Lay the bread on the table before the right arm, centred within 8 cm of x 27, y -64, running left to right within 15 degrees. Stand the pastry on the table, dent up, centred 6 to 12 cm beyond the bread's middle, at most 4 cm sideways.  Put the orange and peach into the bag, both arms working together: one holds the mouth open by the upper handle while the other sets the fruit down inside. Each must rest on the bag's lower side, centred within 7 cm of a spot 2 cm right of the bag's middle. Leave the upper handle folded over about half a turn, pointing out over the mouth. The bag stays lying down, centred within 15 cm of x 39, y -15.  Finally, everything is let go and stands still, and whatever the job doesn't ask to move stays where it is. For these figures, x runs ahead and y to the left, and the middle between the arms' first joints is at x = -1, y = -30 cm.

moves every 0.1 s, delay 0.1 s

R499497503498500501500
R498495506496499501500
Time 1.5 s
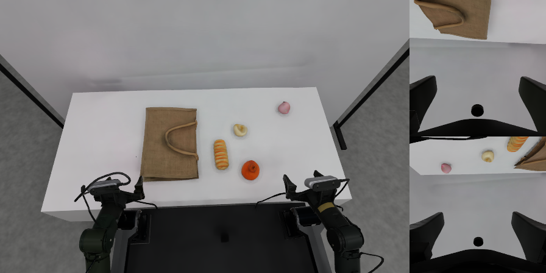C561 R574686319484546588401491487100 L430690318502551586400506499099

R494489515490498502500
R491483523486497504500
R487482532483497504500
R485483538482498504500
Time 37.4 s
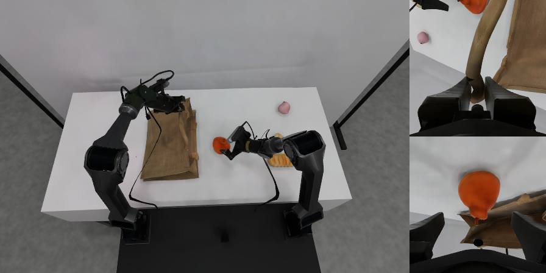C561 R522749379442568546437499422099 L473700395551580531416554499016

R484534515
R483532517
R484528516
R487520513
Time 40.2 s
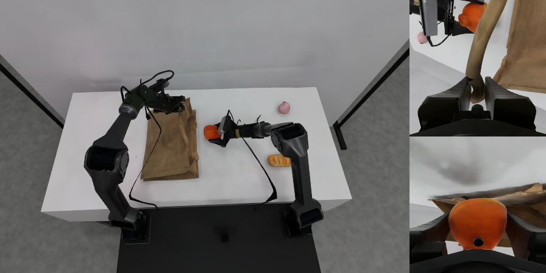C561 R503750394415549519477498403076 L473700395551580531416554499016

R490491505501484506490
R494494503500490504490
R499497501499495502490
hold
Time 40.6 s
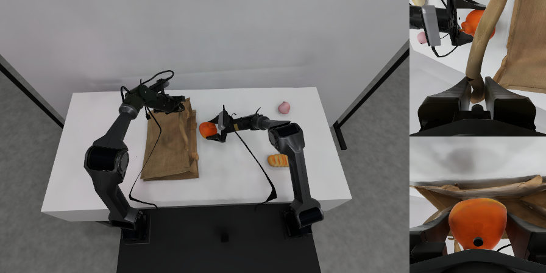C561 R499748396410544507491498400076 L473700395551580531416554499016

R503499501
R503499502
R503499502
R502499501
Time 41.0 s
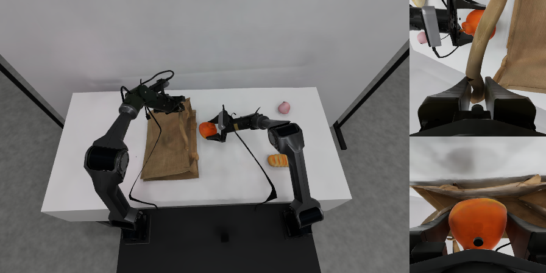C561 R499748396410544506492497400076 L473700395551580531416554499016

hold
hold
hold
hold
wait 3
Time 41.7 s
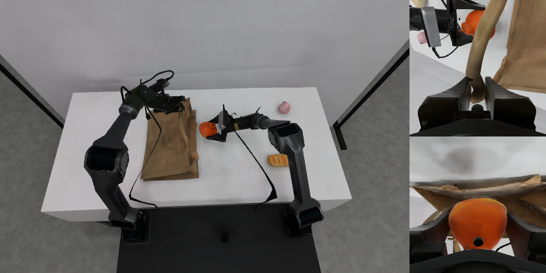C561 R500748396410544506492497400076 L473700395551580531416554499016

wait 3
R494500501501500501490
R487502502501500503490
R470505503501500506490
R456508505501500509490
R444509504501500510490
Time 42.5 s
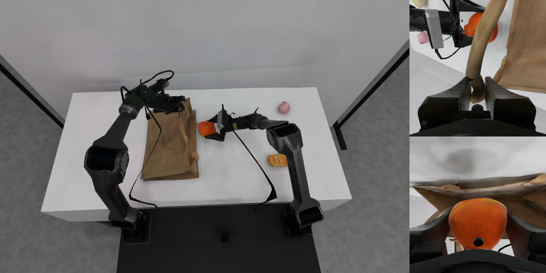C561 R492750397408539507491496400076 L473700395551580531416554499016

R441509504502500511490
R448508504501500508490
R455508504501501504490
R463507504
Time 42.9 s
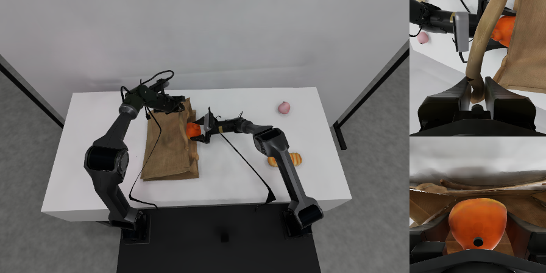C561 R475753397405531505493497400076 L473700395551580531416554499016

R468507506
R476507505
R482507504
R488506503
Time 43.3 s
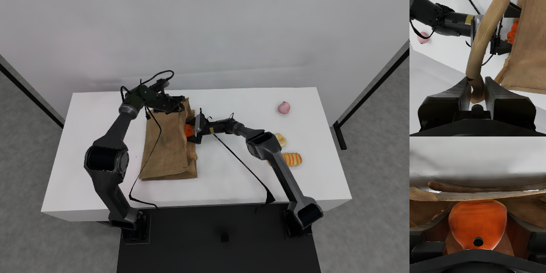C561 R469755398405531507492497400076 L473700395551580531416554500016

R491504502
R494502501
R495501501
R496501500500501500519
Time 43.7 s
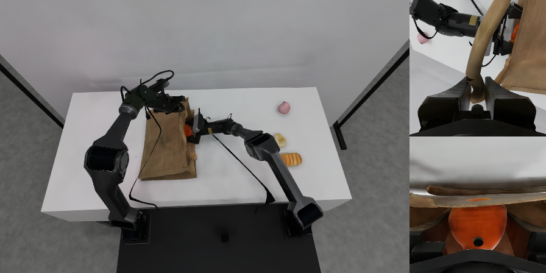C561 R468756399405531507492497400076 L473700395551580531416554500016

R496502500500501500519
R496502500500501500517
R496501500
R496501500
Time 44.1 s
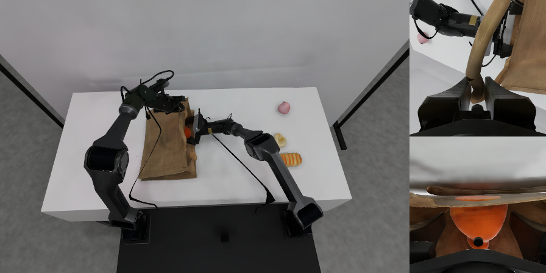C561 R468756399405531507492497400094 L473700395551580531416554499016

R496501500
R496501500
R496502500
R497502501
R498502501
R499502501
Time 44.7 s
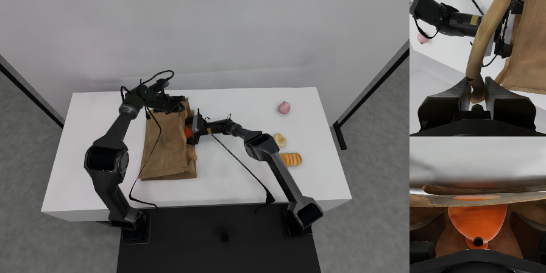C561 R467756399405531507492497400094 L473700395551580531416554499016

R500502501
R500502501
R500502501
R500502501
R500502501
R500502501
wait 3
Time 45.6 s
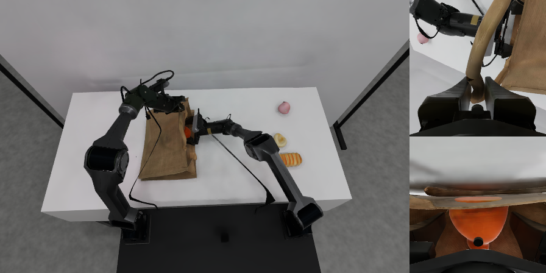C561 R467756399405531508491497400094 L473700395551580531416554499016

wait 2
R506498499500500499500
R513497498500500498500
R531494496500500496500
R546489496500499494500
R560484498501499493500
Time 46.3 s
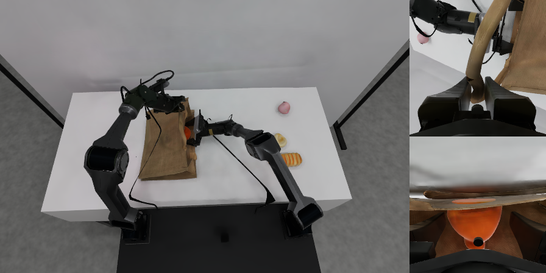C561 R473756397407535507490495401094 L473700395551580531416554499016

R565483498501499492500
R567486500500505493500
R568489502499511494500
R571493509498520496500
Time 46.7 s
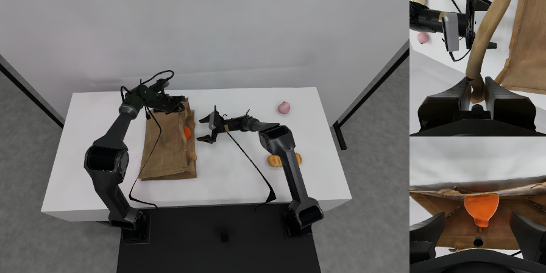C561 R494751398410542512485495401094 L473700395551580531416554499016

R576496517498527497500
R579497523498532497500
R580497524498533497500
R580497524498533496500
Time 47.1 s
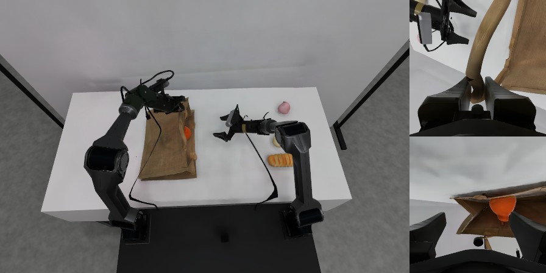C561 R521751406422547541450493414094 L473700395551580531416554499016

R581497523498533496500
R581497522498533496500
R581497521498533497500
R581497520497533497500
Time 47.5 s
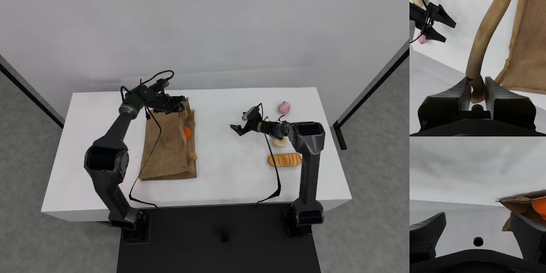C561 R543750414441551563424493435094 L473700395551580531416554499016

R581497520497533497500
R582498519497534497496
R582498519497534497500
R582498518497533496500
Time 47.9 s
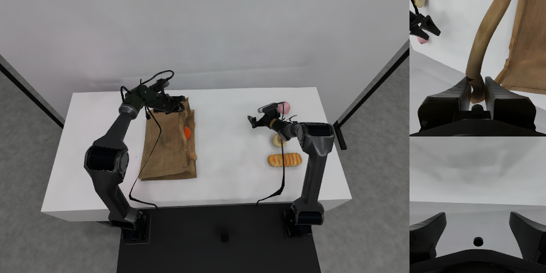C561 R568751422470555578405494468091 L473700395551580531416554500016

R582497519497533496500
R576495519498530496500
R569496517498528497500
R552499511498520498500
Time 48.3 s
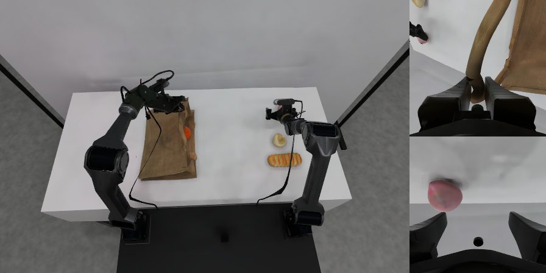C561 R592750429501558581400498503091 L473700395551580531416554500016

R537502506498514498500
R520502502498507499500
R510502500499503498500
R506501499
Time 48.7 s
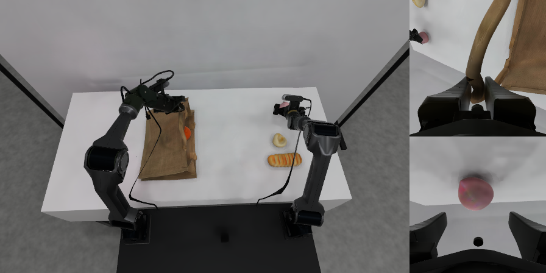C561 R600750431511560579401498515091 L473700395551580531416554500016

R504500500
R503500500
R503500500
R503500500
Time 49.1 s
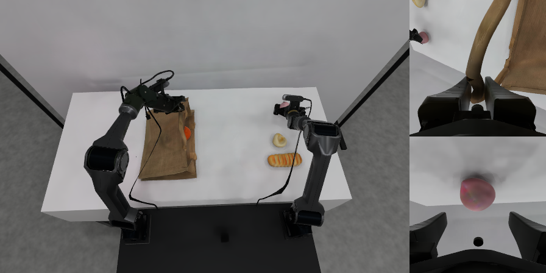C561 R600750431512560579401499516091 L473700395551580531416554500016

R503500500
R503499500
R503499500
R503499500
R503499500
R503499500
R502499500
R502499500
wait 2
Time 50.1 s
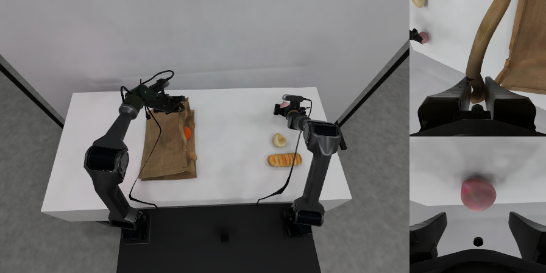C561 R601751431512560579401500516091 L473700395551580531416554500016

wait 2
R504506506
R506512512
R506522517
R505528518
R502529516
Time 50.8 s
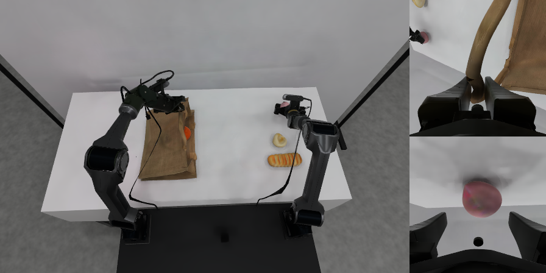C561 R602756435513560579401500516091 L473700395551580531416554500016

R501526514
R500517510
R500511507
R500504504500499501460
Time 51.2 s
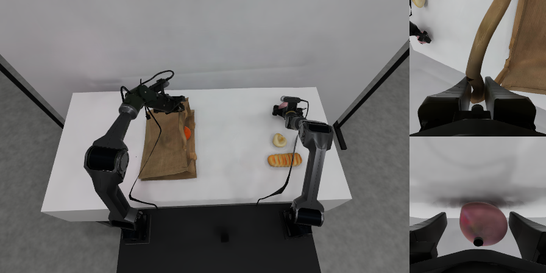C561 R603764439513560579401500516091 L473700395551580531416554500016

R499501503500499501460
R499500502500500501460
R499501501500500500460
R499501500500500500460
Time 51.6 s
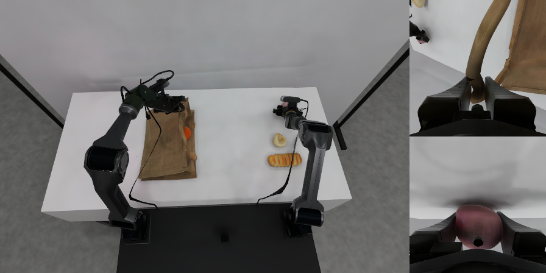C561 R603764439512560579401500515052 L473700395551580531416554500016

R499501500500500500460
R499500500500500501460
R497491500
R496483498
R478477489501491501490
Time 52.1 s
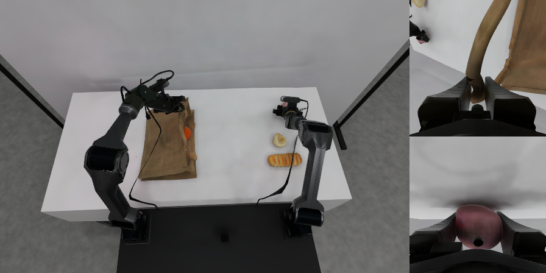C561 R603762439512560579401500515052 L473700395551580531416554500016

R461472480502483502490
R440478470503474503490
R428484464504469503490
R419488461504466503490
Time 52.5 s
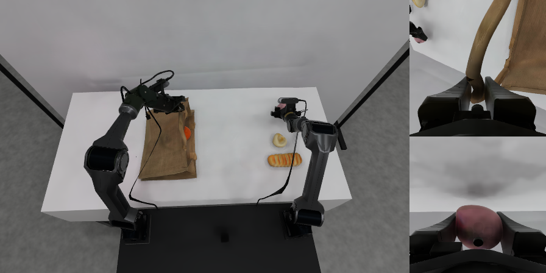C561 R591757430494559581400498494052 L473700395551580531416554500016

R415489459504465503490
R415488458504465504490
R416488458504465504490
R418488457504465504490
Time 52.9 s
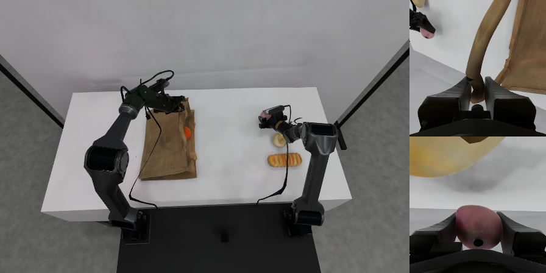C561 R562754415459555573412496453052 L473700395551580531416554500016

R418489456504465504490
R419490454504465504490
R419490453503465504490
R420490452503465504490
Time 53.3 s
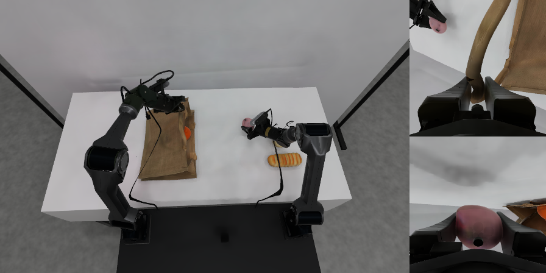C561 R538752401432550554436496423052 L473700395551580531416554500016

R420491451502466504490
R421491451502466504490
R422492452502466504490
R422495458502467504490
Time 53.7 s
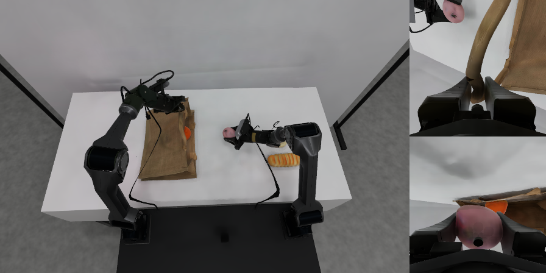C561 R516749388417546530465497406052 L473700395551580531416554500016

R423499462502469504490
R428504474501480507490
R434507484500490510490
R440510494499497511490
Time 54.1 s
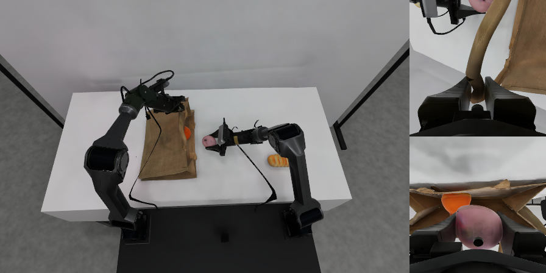C561 R493750379409540508491498400052 L473700395551580531416554500016

R443509501500500511490
R450507504500500508490
R455506504500500505490
R463505503
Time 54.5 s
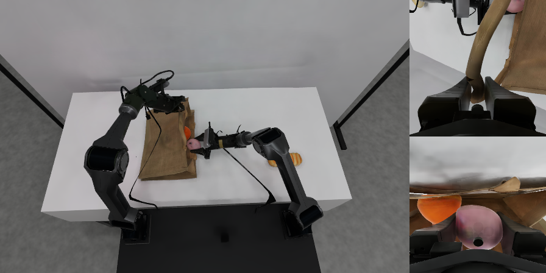C561 R477754379405532507492499400052 L473700395551580531416554500016

R468506503
R476507502
R482507501
R489505500
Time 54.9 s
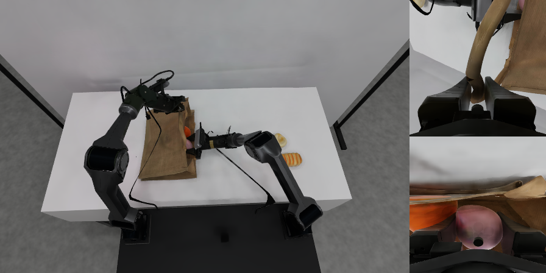C561 R468756380405531507492499400052 L473700395551580531416554500016

R493504500
R495502500
R496501499
R496501499498501500514
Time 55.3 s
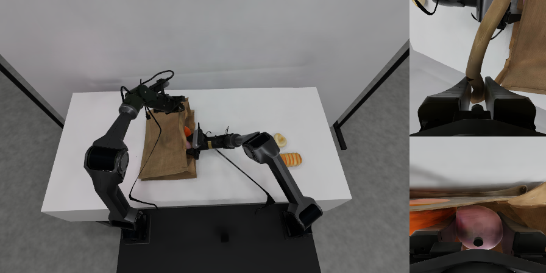C561 R467757380405531507492499400052 L473700395551580531416554500016

R497501499499501500511
R497501499499501500509
R497501498
R497501498
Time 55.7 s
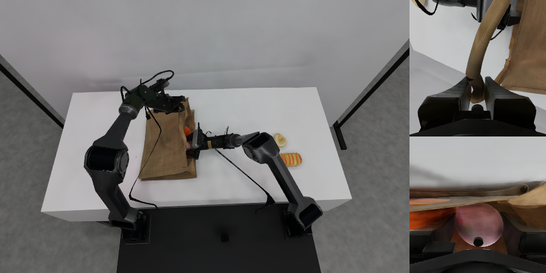C561 R467757380405531508491498400062 L473700395551580531416554500016

R497501498
R497501498
R498502498
R498502498
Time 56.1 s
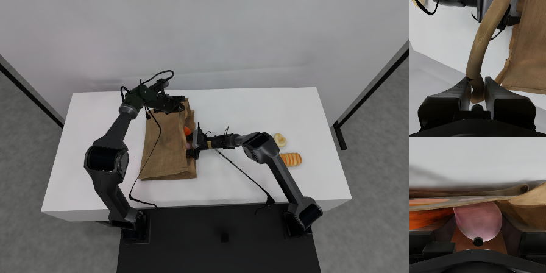C561 R467757380405531508491498400062 L473700395551580531416554500016

R497501498
R497501498
R497502498
R497502498
R497501498
R498501498
R498502498
R497502498
R497501498
R498501498
R498502498
R497502498
R497502498
R498501498
R498501498
R497502498
R497502498
R498501498
R498501498
R497501498
R497502498
R498501498
R504500497498500498500
R511498496498500497500
R528495494498500495500
R544490493499500494500
R557486494499500493500
R561484493500500492500
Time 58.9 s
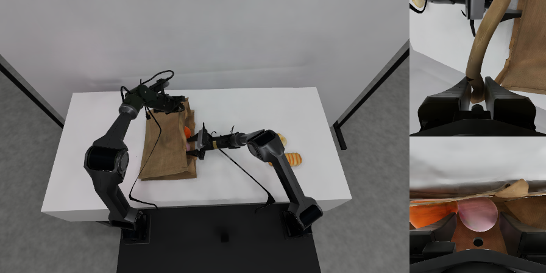C561 R479755379407537508490497401062 L473700395551580531416554500016

R561482492499503493500 L506500501499499499500
R560481490499506494500 L511500502
R562480490499513495500 L526503503499497498500
R565480491499518496500 L538505505499496497500
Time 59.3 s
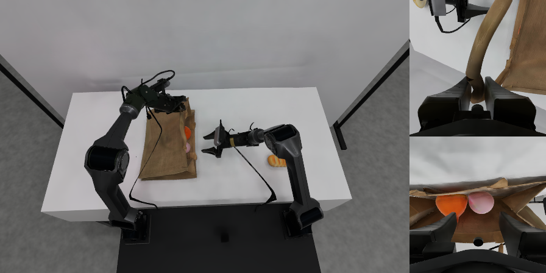C561 R499749377411543513483496401062 L476700395552580531416555500016

R568479493499522496500 L547512506499494498500
R570478495499524495500 L550517506500494499500
R572478496499525495500 L548524507501493502500
R572478495498525495500 L546529507501493503500
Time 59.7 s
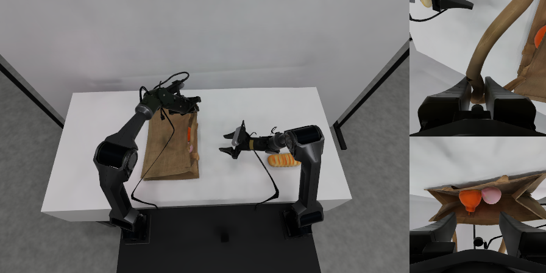C561 R522741376419547535459497409062 L492705395551580532416555495016

R566481494498523496500 L541534506502494504500
R560483494498521496500 L536538507502494505500
R544488494498515497500 L527537506502495505500
R531493495498511498500 L520536506502495504500
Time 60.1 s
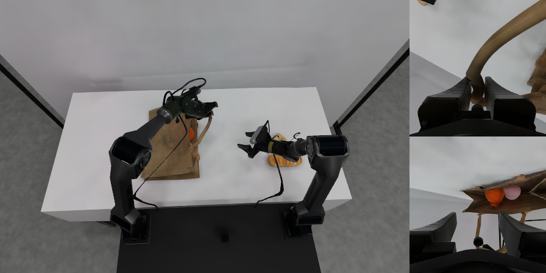C561 R542734376431550552439499421062 L505714396545582536414551492016

R515497495498506499500 L514533505502496504500
R506500495498503500500 L511532504501496503500
R502501495 L506528503500497503500
R501502496 L501524503499498503500
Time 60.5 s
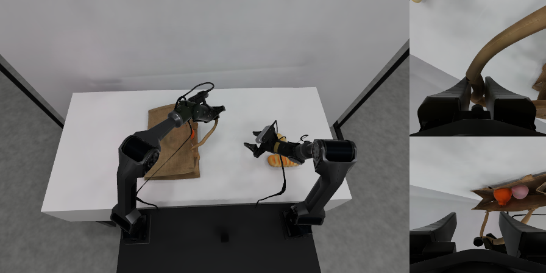C561 R545733376434550555436500423062 L510720397543581540413549492016

R501502496 L498519502498498502500
R501501496 L497516501498498502500
R501501496 L497514501498499502527
R500502496 L497514500498499502528
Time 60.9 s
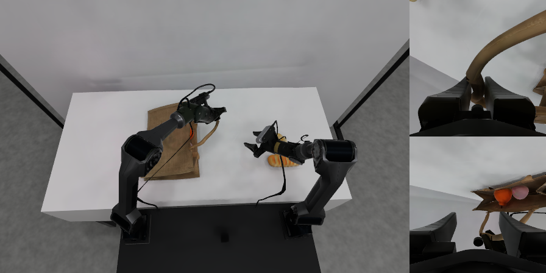C561 R545733376434550555436500423062 L510722397542582540413548491024

R500501496 L498512500499499501518
R500501496 L498509501
R500502496 L498508501
R500501496 L498507501
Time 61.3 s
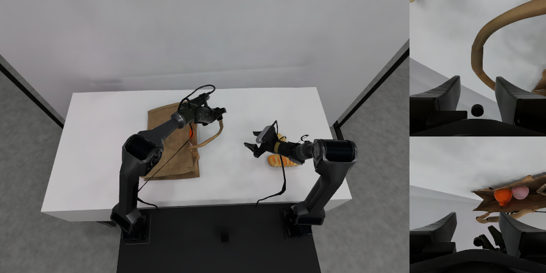C561 R545733376434550555436500423062 L510723397541582539413548491041

R500501496 L497508500
R500501496 L494501497499499501506
R500502496 L490494494499499501506
R500502496 L479478484500498501516
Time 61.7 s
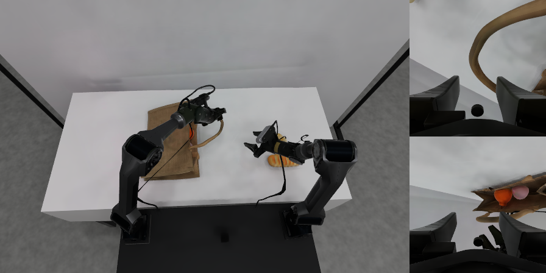C561 R545733376434551555436499423062 L510722397541582539413548491046

R500501497 L469464475500498501514
R500501497 L458459467503497501508
R500501497 L452460463506495502500
R500500498 L447465460508494502500
